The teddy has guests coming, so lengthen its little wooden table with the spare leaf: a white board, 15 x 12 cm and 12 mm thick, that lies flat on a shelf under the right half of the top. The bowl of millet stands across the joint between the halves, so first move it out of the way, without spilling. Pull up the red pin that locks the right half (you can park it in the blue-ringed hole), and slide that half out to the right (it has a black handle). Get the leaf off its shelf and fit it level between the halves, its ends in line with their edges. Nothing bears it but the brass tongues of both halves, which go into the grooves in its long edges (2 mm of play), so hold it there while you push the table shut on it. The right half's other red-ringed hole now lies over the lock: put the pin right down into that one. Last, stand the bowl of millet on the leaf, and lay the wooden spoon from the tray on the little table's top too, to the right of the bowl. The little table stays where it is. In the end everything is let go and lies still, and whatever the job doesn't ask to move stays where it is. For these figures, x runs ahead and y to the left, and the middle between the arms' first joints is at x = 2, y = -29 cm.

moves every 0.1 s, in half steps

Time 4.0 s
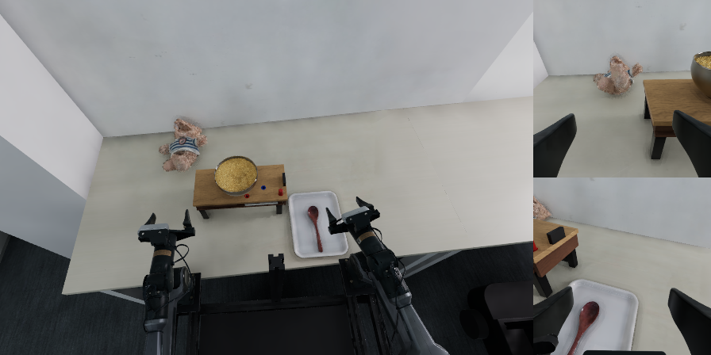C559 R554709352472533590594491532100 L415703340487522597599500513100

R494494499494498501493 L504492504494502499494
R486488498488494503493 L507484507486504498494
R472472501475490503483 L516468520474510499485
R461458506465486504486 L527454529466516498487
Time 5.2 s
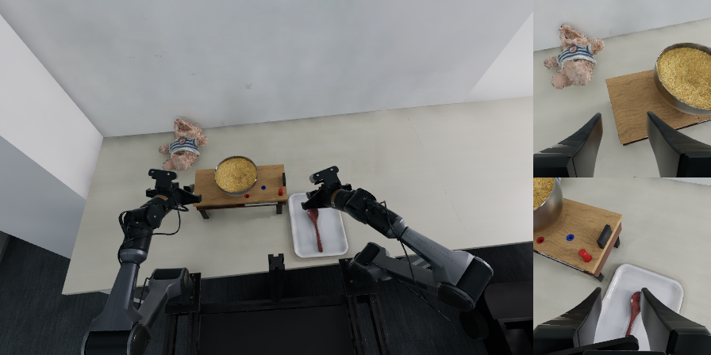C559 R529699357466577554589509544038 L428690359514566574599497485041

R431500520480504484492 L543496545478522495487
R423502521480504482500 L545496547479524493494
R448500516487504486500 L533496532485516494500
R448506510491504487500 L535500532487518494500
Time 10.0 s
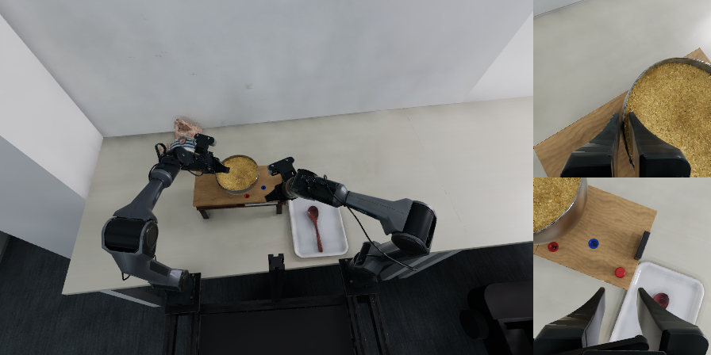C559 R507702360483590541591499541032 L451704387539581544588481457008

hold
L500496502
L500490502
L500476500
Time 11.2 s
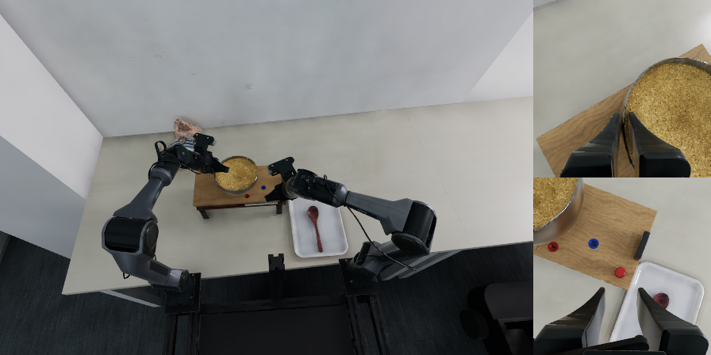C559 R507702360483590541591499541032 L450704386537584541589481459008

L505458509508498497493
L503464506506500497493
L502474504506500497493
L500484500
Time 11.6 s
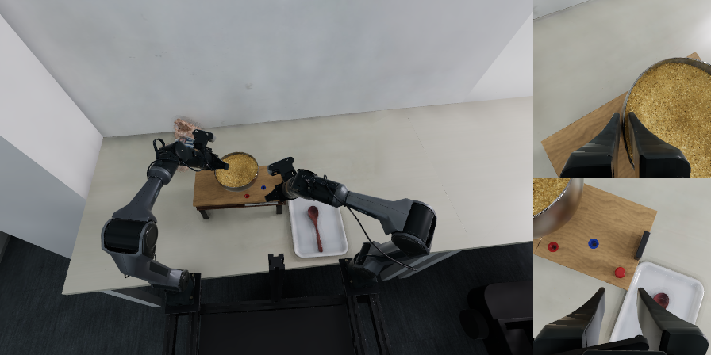C559 R507702360483590541591499541032 L451700387537582543589481459008

L500492500
hold
hold
hold
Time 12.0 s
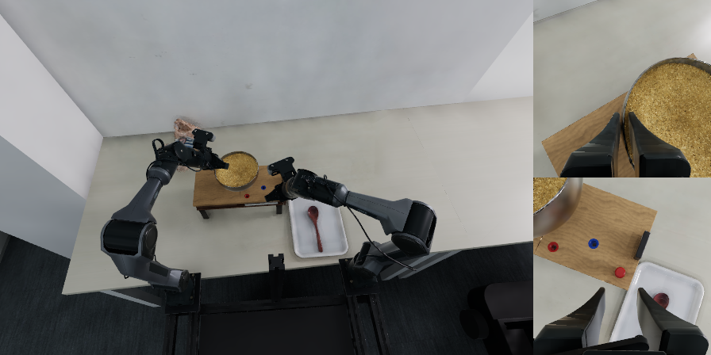C559 R507702360483590541591499541032 L451699387538582544589481458008

hold
hold
hold
L484502498500496500493
L470502495500492500493
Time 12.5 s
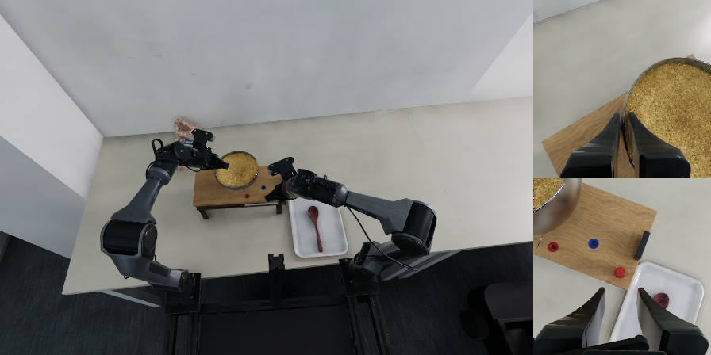C559 R507702360483590541591499541032 L450698387538581544589481459008

L445504488498486500493
L425506483498480502493
L439506485498484502493
R498510504 L438506481498484500493
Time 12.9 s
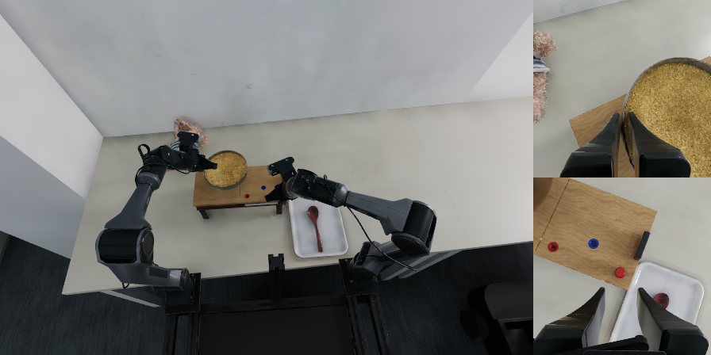C559 R507702360483590541591499541032 L440698385533581549593481468008

R495518509 L430508480498482500493
R495518509 L444510481496486500493
R490536517 L442512481496486500493
R487556523 L440516481496484500493
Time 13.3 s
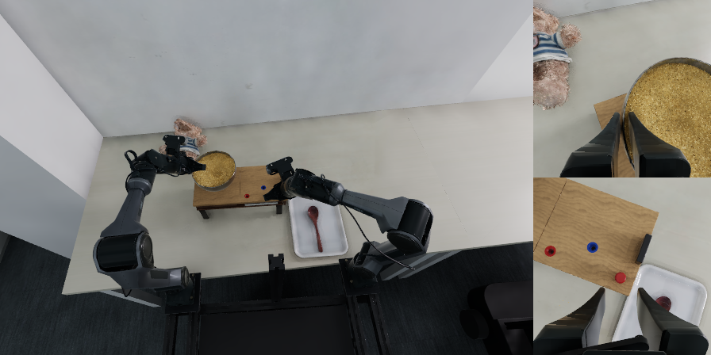C559 R506706363483590541592499540032 L429698383528581552595481477008

R487568529 L452524480496488500493
R487570529 L464530484496490500493
R490554521 L481534490496494500493
R492540515 L490534497
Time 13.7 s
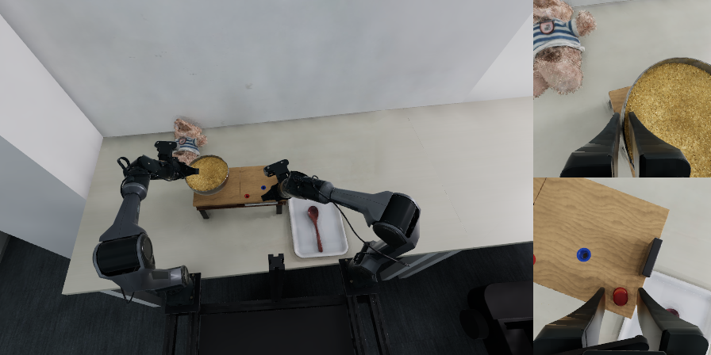C559 R504715367484590541592499540032 L424701380526581552596481482008

R497524508 L496528500
R500514502 L498524502
R502510498 L498518502
R502508498 L498516500
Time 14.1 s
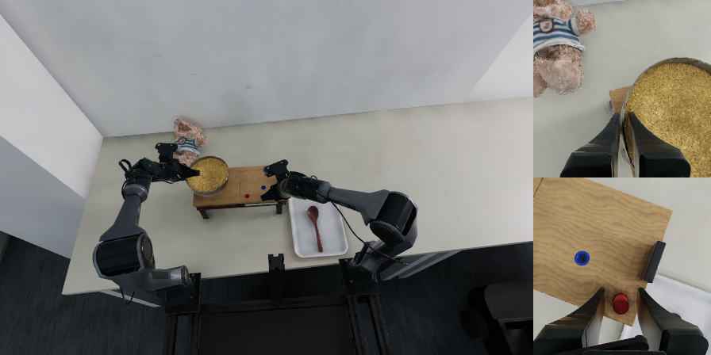C559 R503717368483590541592499540032 L424703380526581553597481482008

R502508496500500500492 L498514500
R502508496500500500492 L498514500
R500506498 L498514500
L498514500
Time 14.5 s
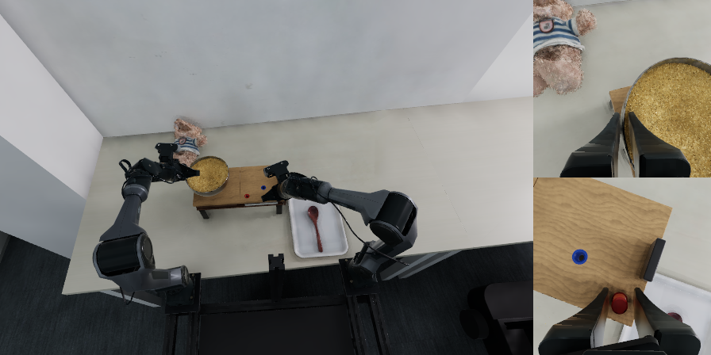C559 R504718368483590541592499540025 L424703380526581553597481482008

L498512500
L498510500
R500500498500500500475 L498506500500500500519
R500500498500500500475 L500504500500500500519
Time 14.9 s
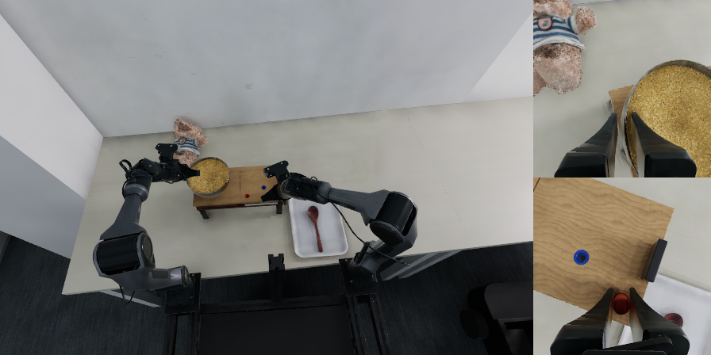C559 R504718368483589541592499540014 L424704381526581553596480483019

R500500498500500500487 L498504500500502500513
R500500498500500500487 L497508494
R500500498500500500487 L499510492496504504500
L501510492496504504500
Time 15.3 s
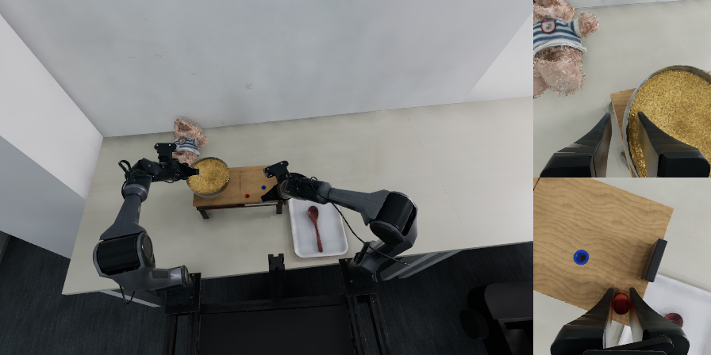C559 R504718368483589541592499540014 L423703381526580554597479484026

L503508494
L501508494
R502488500 L497496488
R502474500 L494484481
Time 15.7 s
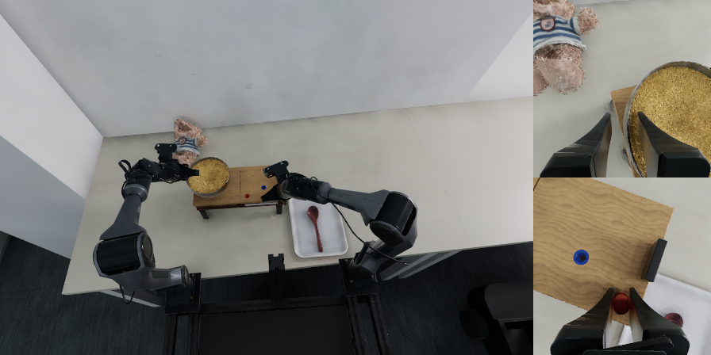C559 R504718368483589542592499540014 L423704381526581553597480483026

R500450500 L490458467
R500424500 L481434456
R485424504 L481436459
R473436509 L486450466
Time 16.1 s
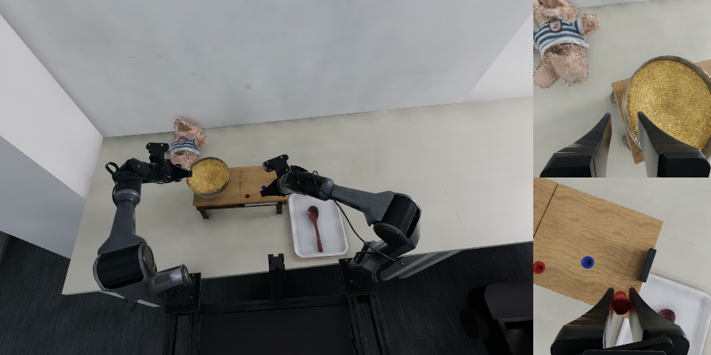C559 R503709369484589542592499539014 L420695374526581553596481482026

R456462515 L492472481
R450484518 L497486490
R454498517 L498492496
R462498514 L498494500
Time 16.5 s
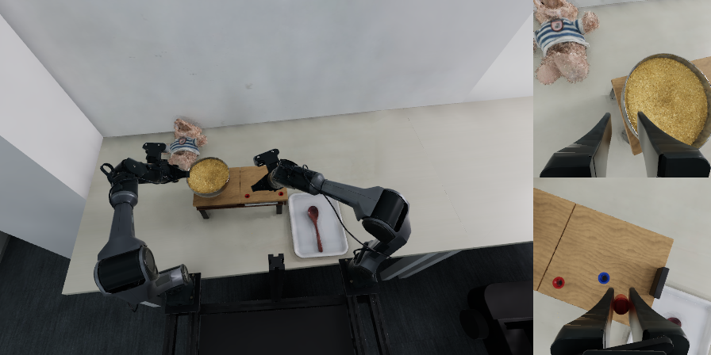C559 R496707371484589542592498540014 L420693373526581552596480482026

R469500510 L498494500
R473500509 L498494500
R477500509 L498494500
R479500508
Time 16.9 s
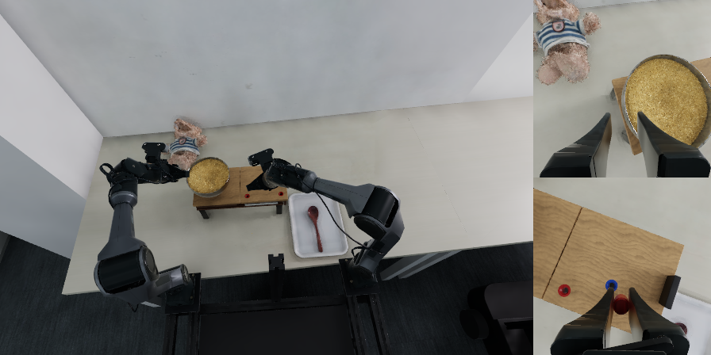C559 R492708373484590541592498540014 L420693373526581552596480483026

R479498508
R483500508
R483502508
R487498507
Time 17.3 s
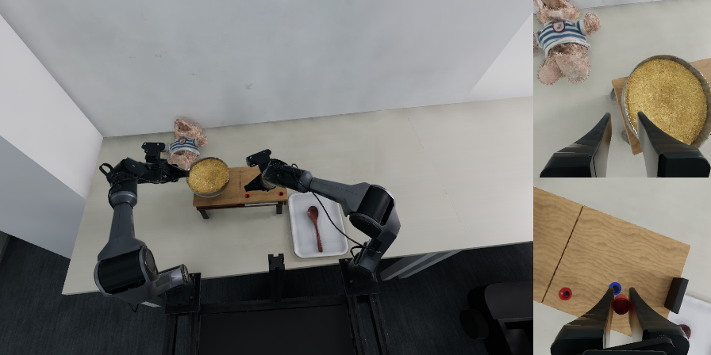C559 R491710373485590540592498540014 L420692373526581552596480483026

R487492507
R489488507
R491488507
R491488507
R489488507
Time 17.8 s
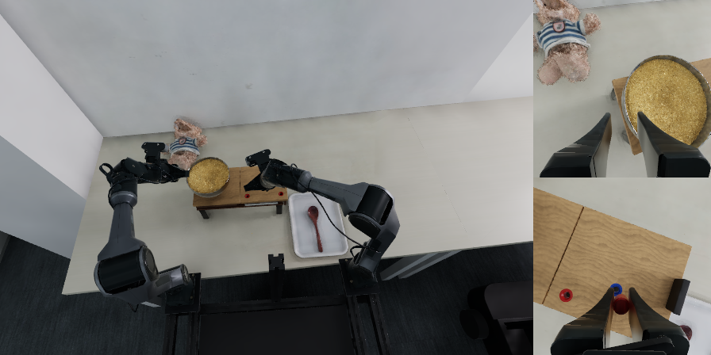C559 R490710373484590540592498539014 L420692373526581553596480483026

R491490505
R496494504
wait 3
R498504500
R498508500
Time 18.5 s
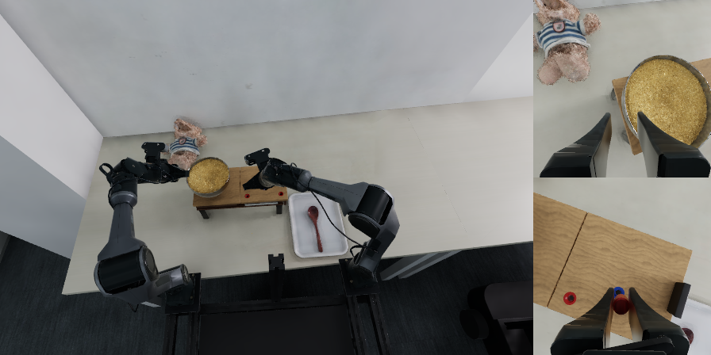C559 R489709374483590541592499540014 L420692373526581553596480483026

R498516500
R500522498
R502530496
R504536496
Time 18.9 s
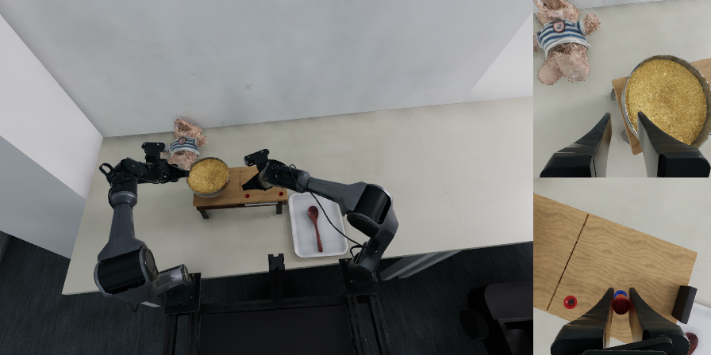C559 R488711374482589542592500540014 L420692373526581553596480483026

R504528496
R504526496
R504526496
R504528496
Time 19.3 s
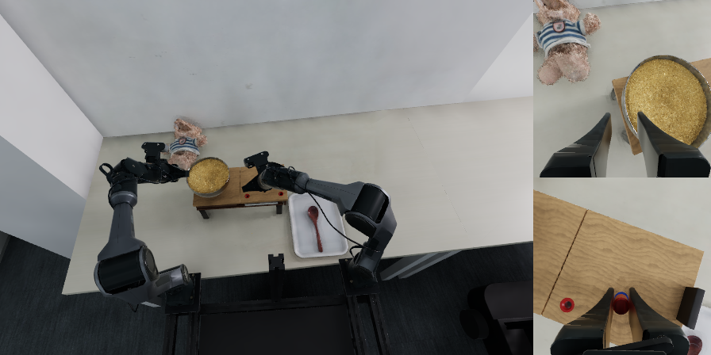C559 R488714375482589542592500540014 L420692373526581553596480483026

R506528497
R504534496
R504540496
R504540496
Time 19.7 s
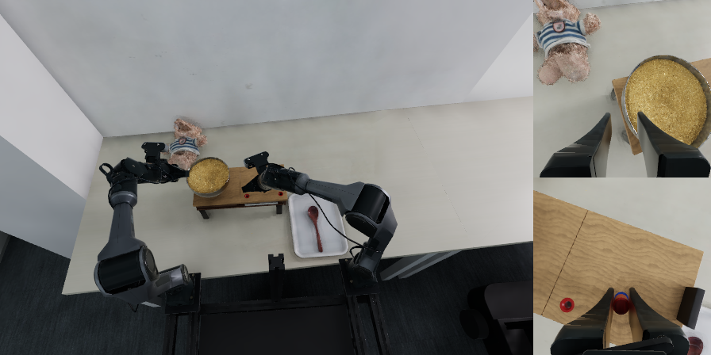C559 R488714374482588543592500540014 L420692373526581553596480483026

R504538496496500496490
R504538496494500495490
R504538496494500495490
R504538496494500495490
R504538496494500495490
R504538496494500495490
R504538496494500495490
R504538496494500495490
R507524495494500495490
R509510493494500495490
R511496491494500495490
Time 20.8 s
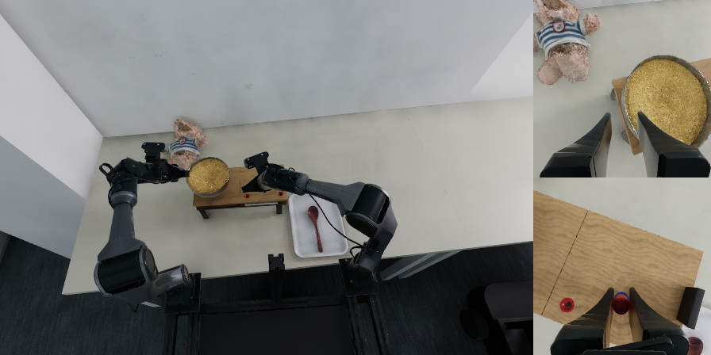C559 R488714374482588543592499540014 L420692373526581553596480483026

R513480489494500495490
R513482491
R511486493
R509494495
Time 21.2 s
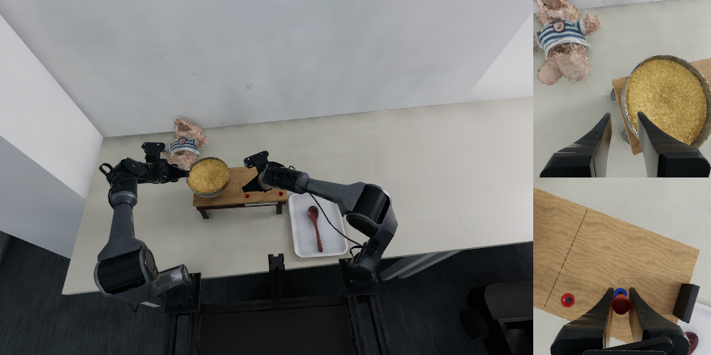C559 R488712374483589542592499540014 L420692373526581553596480483026

R509500495
R506508497
R506518497
R506516497
R506522497
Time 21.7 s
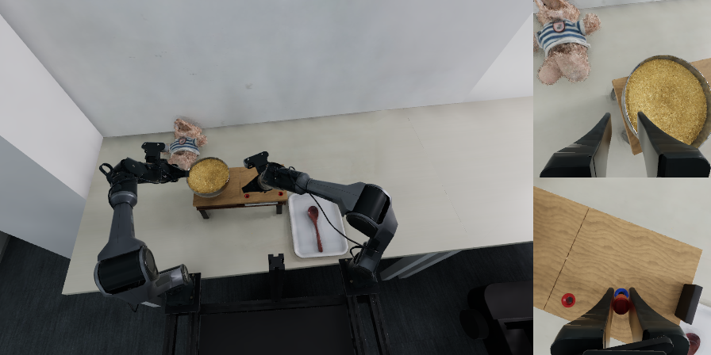C559 R488713373482589542591499541014 L420692373526581553596480483026

R506524499
R506528499
R508530499
R508534497
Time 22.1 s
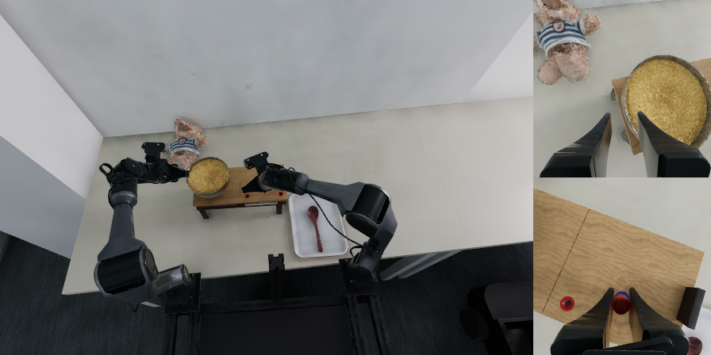C559 R488714374482589543591499541014 L420692373526581553596480483026

R506538497
R506532497
R506520497
R506514497
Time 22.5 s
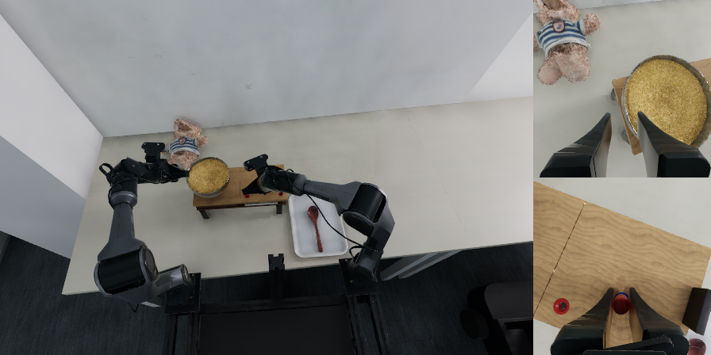C559 R488717374483589542591499541014 L420692373526581553596480483026

R506512497
R506512497
R506510497
R506506497
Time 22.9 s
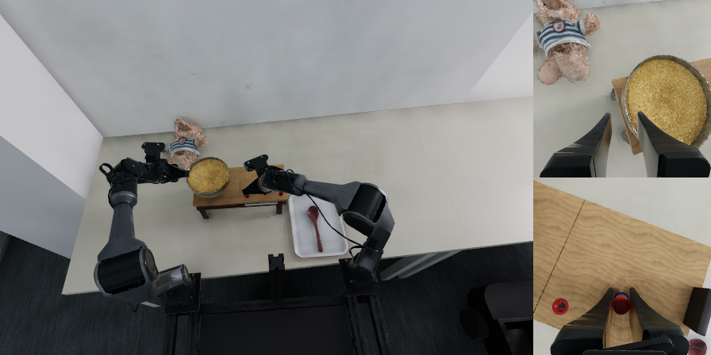C559 R488718374483589542591499540014 L420692373526581553596480483026

R506506497
R506506497
R506506497
R504506496
R506506497
R504506498
R504506498
R504504498
R504504498
R504504498
R502504498
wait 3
R500498500 L513498495506506501500
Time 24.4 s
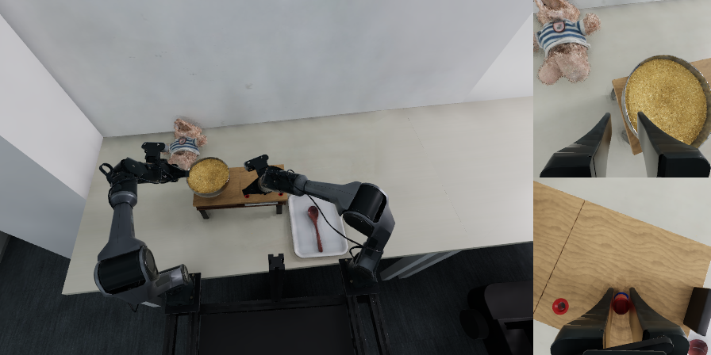C559 R488718374482589542591499540014 L420692373526581553596480483026

R500494500 L525494493510512503500
R500490500500500500527 L546490485519522506500
R500488500500500500527 L565488481525530507500
R500488502500500500536 L573486478531534508500
